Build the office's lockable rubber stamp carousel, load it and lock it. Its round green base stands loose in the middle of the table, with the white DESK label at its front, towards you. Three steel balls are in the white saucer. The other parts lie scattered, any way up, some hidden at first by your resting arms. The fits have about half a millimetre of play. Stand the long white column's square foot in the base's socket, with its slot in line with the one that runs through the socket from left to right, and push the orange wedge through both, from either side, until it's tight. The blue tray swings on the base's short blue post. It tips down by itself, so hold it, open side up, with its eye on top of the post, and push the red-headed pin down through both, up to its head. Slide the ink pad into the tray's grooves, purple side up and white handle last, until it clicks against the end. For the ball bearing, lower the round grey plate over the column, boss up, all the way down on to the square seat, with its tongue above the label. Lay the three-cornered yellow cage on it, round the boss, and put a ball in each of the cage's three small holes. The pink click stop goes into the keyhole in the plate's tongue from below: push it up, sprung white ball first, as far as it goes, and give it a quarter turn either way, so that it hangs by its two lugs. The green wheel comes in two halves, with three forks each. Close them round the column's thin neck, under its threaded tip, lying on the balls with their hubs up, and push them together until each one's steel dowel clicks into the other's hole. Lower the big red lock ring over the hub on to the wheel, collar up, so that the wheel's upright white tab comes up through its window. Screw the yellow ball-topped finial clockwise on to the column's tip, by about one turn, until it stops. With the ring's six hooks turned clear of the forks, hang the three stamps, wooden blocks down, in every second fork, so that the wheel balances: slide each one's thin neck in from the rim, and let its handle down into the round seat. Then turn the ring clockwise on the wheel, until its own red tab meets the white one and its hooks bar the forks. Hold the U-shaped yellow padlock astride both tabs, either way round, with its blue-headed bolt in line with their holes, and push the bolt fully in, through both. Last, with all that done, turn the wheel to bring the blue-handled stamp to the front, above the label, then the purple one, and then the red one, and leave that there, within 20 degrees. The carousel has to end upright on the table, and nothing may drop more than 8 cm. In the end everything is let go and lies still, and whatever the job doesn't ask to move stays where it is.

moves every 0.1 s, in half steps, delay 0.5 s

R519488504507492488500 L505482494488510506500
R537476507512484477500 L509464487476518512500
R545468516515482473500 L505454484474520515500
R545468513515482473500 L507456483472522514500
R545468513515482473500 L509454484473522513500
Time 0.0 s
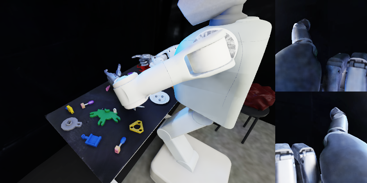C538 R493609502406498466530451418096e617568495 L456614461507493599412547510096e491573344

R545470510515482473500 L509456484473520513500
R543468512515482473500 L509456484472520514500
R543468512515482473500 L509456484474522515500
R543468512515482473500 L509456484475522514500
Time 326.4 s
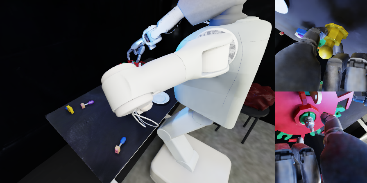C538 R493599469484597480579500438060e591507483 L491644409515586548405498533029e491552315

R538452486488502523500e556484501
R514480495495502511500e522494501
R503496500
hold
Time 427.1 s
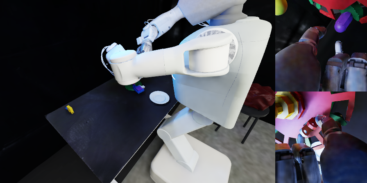C538 R504606469450586504508500600040e586514484 L473599484545572554424499565033e487559362

hold
R498500499500500500493
R498500499500500500493
R500500497500500500494
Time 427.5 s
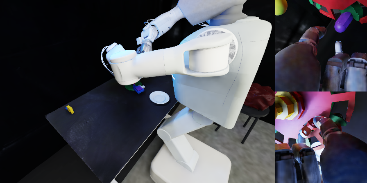C538 R504606469450586503508500600033e586514484 L473599484545572554424499565033e487559362

R500502497
R501502496
R501502496
R501502496500500500493
R501502496500500500493
R499500494500500500494
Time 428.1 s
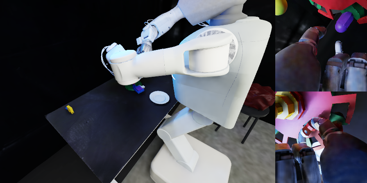C538 R504606468450586503508500600023e586514484 L473599484545572554424499565033e487559362

R498500496
R499502494
R501502496
R500500497500500500496
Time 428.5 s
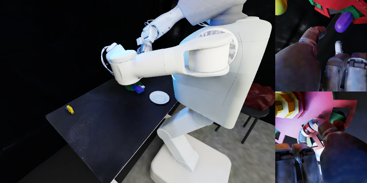C538 R504607467450586503508500600016e586514484 L473599484545572554424499565033e487559362

R498500499500500500495
hold
hold
hold
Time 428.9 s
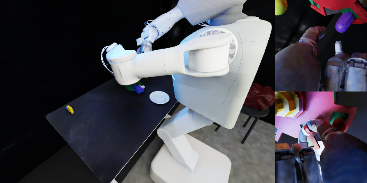C538 R504607467450586504508500600011e586514484 L473599484545572554424499565033e487559362

R501500498500500500505
hold
hold
hold
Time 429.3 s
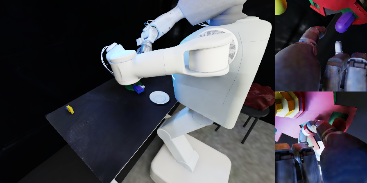C538 R504607467450586504508500600009e586514484 L473599484545572554424499565033e487558362

hold
L500452500
L500406500
L496388499
L498392499
L498392499
L498392499
L500438500
L500484500
hold
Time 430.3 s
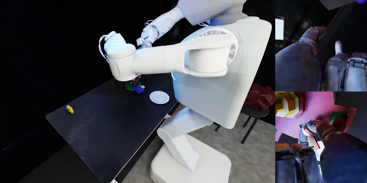C538 R504607466450586504508500600009e586514484 L473581484545572554424499565033e485552360

hold
hold
R500500500500500500514
R500500500500500500505
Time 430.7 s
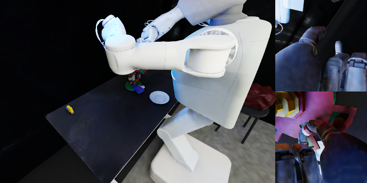C538 R504607466450586504508500600009e586514484 L473564484545571554424498565033e484545360

hold
hold
hold
hold
hold
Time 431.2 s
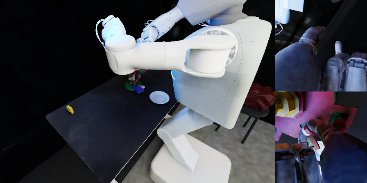C538 R504607466450586504508500600012e586514484 L473564484545572554424498565033e484545360

R500500500500500500510
R500500500500500500510
R500500500500500500505
hold
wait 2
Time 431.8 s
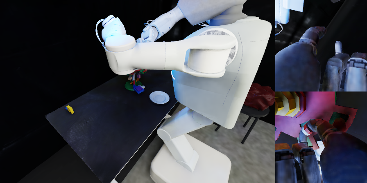C538 R504607466450586504508500600013e586514484 L473564484545572554424498565033e484545360

R508488499
R517478500
R524468501
R528464498
R517478500
R504494501
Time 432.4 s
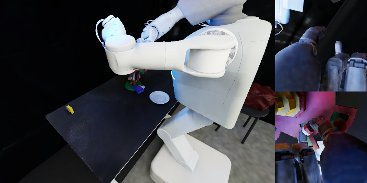C538 R505606466450586504508500600018e587514484 L473564484545572554424498565033e484545360

hold
hold
L496506499500498497500e500500500
L481526499498490493500e500502500
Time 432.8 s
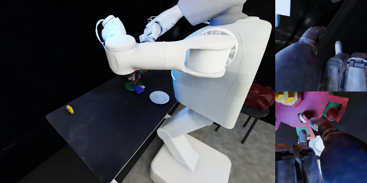C538 R510600466449586503507500600018e591509484 L473564484545572554424498565033e484545360

L460552498498480489500e500506497
L439578492496470485500e500510497
L418602480494460481500e501510496
L400620461491450481500e500512493
L380634437490442483500e499514492
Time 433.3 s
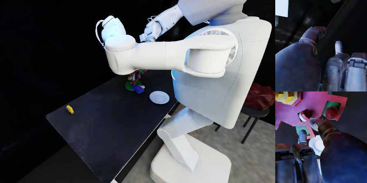C538 R510600466449586504508500600018e592508484 L472566484545571554423500564033e484545360

L368642413488434486500e502514491
L359642384484428491500e502516491
L360636356484426495500e500516490
L364622331483426503500e501514488
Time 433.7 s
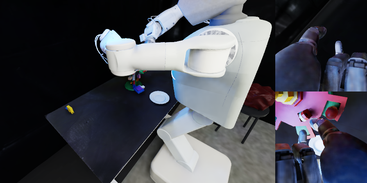C538 R510600466449586504508500600018e592508484 L457584480539568563410512542033e484547359

L373600315481428509500e500514490
L389576310482432511500e500512490
L409554317483440513500e500510490
L427534332484448515500e500510490
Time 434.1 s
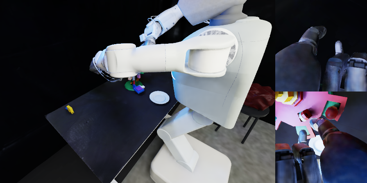C538 R510600466450586504508500600018e592508484 L429615459511572569403523491033e484550357

L447516359487458515500e500508493
L464506397492468511500e499504494
L479500440494482508500e500504497
L494500478498494503500e500502500
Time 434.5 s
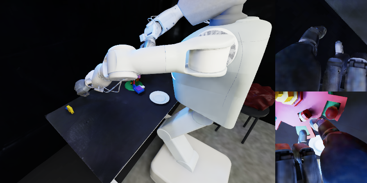C538 R510600466450586504508500600018e592508484 L403634419472579555420513441033e485553355

hold
hold
hold
hold
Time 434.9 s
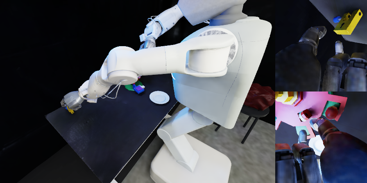C538 R510600466450586504508500600018e592508484 L393638393452579537439501420033e485554353

L499502502
L499506502
L502510501
L500508500
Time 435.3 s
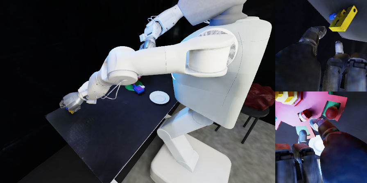C538 R510600466450586504508500600018e592508484 L392638391451579536441500420033e485555353

L500508500
L502508501
L502508501e503502517
L499508502e503502520
L499506504
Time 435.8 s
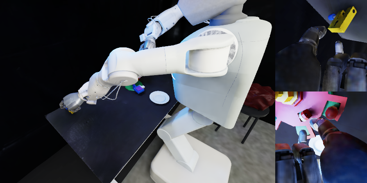C538 R510600466450586504508500600018e592508484 L392639391450579536441499419033e485556354

L502508501
L500508500
L499508502
L499508502
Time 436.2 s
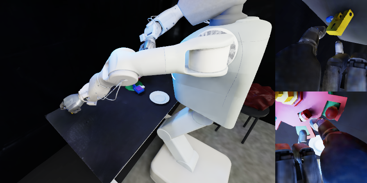C538 R510600466450586504508500600018e592508484 L392641391450579536441500419033e485557356

L499508502499500502500
L499508502
L499508504
L500506503
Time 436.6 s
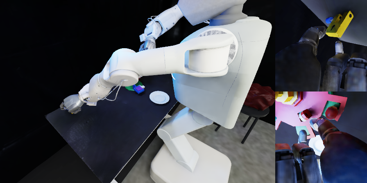C538 R510600466450586504508500600018e592508484 L392642391450579536441499419033e486558357

L500506503
L496506502
L498508503e505508516
L499508504e505506516
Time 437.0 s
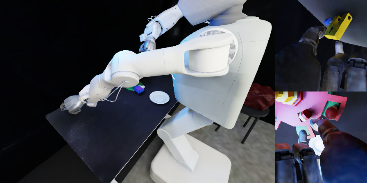C538 R510600466450586504508500600018e592508484 L391643391450579535441498419033e487560358

L498502506
L500504503
L498506503
L498508503
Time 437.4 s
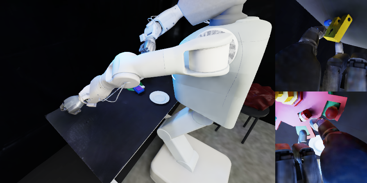C538 R510600466450586504508500600018e592508484 L391645391450579535441498419033e488562359

L499508504
L499504502
L502504501500500500466
L500502500500500500466
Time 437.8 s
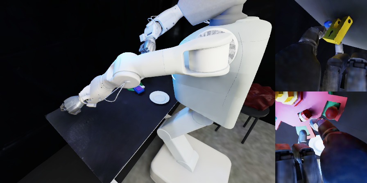C538 R510600466450586504508500600018e592508484 L390645392450579535441498419033e488563362

L500500500500500500492
L502500501501500498492
L502502501501500498492
hold
